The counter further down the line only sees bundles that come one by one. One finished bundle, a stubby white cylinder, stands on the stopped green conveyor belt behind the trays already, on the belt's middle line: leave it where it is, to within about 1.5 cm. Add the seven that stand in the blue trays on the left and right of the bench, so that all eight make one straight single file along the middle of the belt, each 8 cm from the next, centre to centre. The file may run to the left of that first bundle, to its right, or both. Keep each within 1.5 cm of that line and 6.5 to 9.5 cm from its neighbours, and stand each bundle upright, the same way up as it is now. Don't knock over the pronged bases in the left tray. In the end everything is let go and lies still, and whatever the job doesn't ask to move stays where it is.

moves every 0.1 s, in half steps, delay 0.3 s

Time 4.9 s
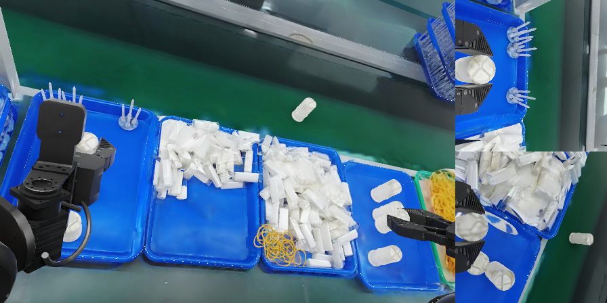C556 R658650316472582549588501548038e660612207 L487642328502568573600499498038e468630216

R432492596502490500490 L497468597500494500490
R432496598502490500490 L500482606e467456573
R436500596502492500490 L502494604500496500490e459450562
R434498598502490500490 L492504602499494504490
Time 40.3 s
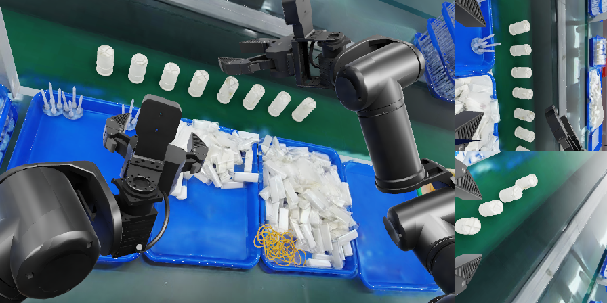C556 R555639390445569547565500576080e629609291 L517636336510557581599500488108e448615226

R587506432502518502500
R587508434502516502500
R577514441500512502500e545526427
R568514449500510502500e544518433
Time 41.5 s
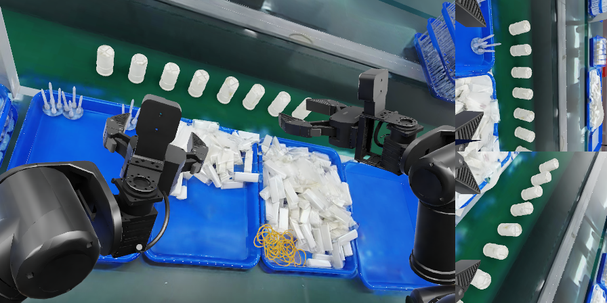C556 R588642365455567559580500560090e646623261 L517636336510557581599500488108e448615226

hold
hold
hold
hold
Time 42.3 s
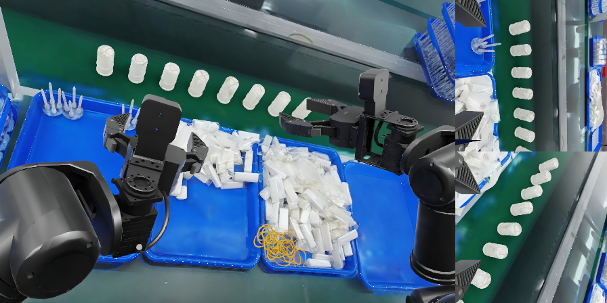C556 R588642365455567559580500560090e646623261 L517636336510557581599500488108e448615226

hold
hold
hold
hold
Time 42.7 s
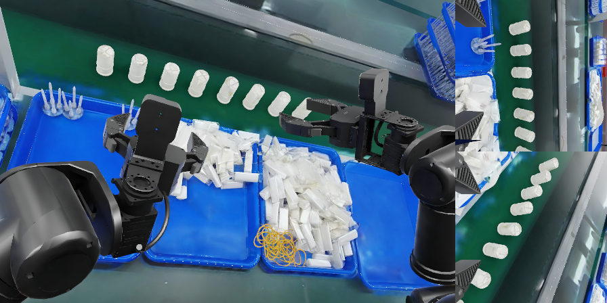C556 R588642365455567559580500560090e646623261 L517636336510557581599500488108e448615226

done
